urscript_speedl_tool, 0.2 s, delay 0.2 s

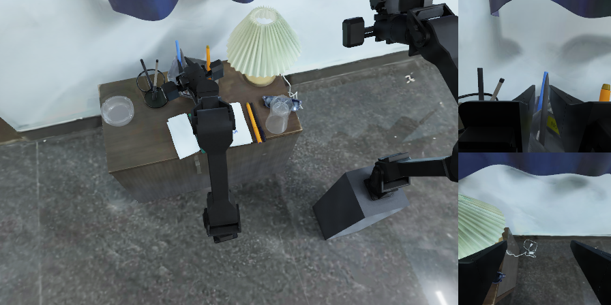R 348 616 629, -18 64 75, 97 -2 25, 86. L -130 771 634, -47 -6 88, 88 -5 46, 18. Camera 900, 1 91 41, 100 -1 0

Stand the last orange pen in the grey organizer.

speedl(in_tool([0.000, 0.000, 0.000, 0.00, 0.00, 0.00]), a=5) # right
rq_move(1) # right
speedl(in_tool([0.016, 0.004, -0.040, -0.10, -0.12, 0.22]), a=5) # left
rq_move(202) # left
